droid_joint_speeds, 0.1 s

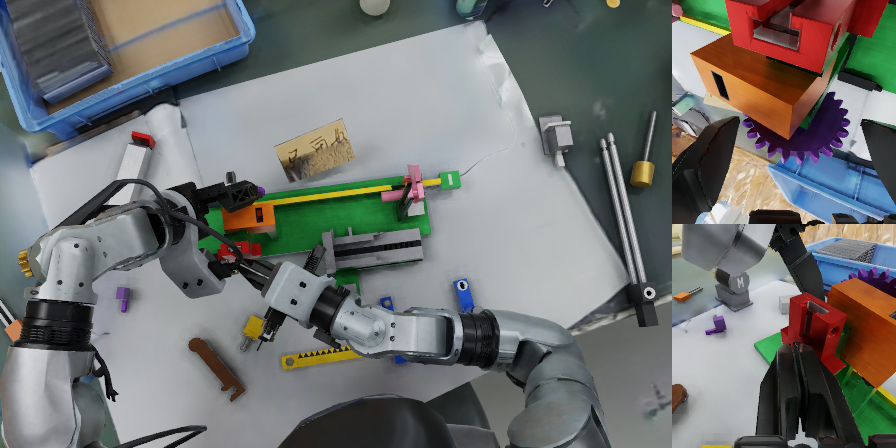R joints -35 -21 53 -24 31 25 -21, 264 85 96, 68 70 -21, 71 -70 0, 0. L joints -91 59 -69 26 37 -61 -30, 345 87 111, 27 -47 -84, 12 88 -45, 81. Camera 155 4 824, 17 -5 -98, -30 -95 0

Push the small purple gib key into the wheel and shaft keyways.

[0.00, 0.00, 0.00, 0.00, 0.00, 0.00, 0.00, 1.00, -0.15, 0.25, 0.00, -0.08, -0.30, -0.19, -0.19, 0.00]
